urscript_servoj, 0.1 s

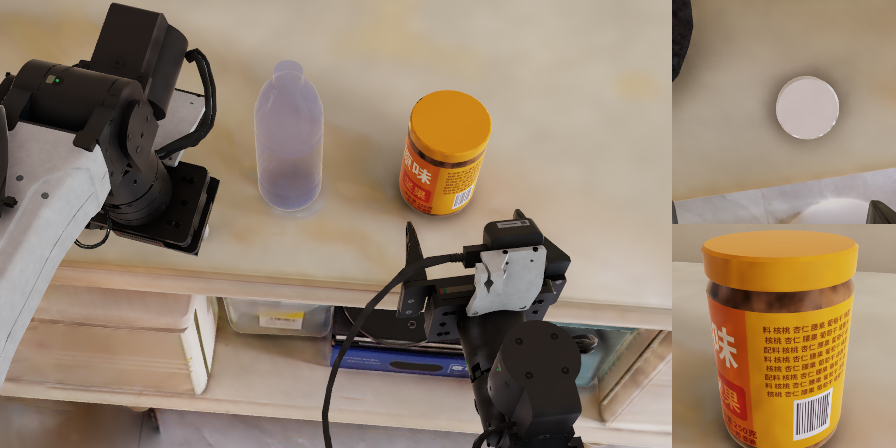R joints 8 93 25 66 0 0, 418 -160 61, 99 14 -4, 14 -99 0, 97. L joints -15 113 110 -71 -1 1, 423 114 67, 26 -5 -96, -26 -97 -2, 65. Camera 13 -14 751, 51 -4 -86, -1 -100 4
servoj([0.1419, 1.6292, 0.4299, 1.1605, 0.0029, 0.0008]) # right
rq_move(3) # right
servoj([-0.2531, 1.9776, 1.9128, -1.2403, -0.0202, 0.0092]) # left
rq_move(85) # left

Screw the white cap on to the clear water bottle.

servoj([0.1434, 1.6264, 0.4260, 1.1812, 0.0033, 0.0019]) # right
rq_move(1) # right
servoj([-0.2640, 2.0024, 1.9559, -1.2539, 0.0003, 0.0050]) # left
rq_move(87) # left
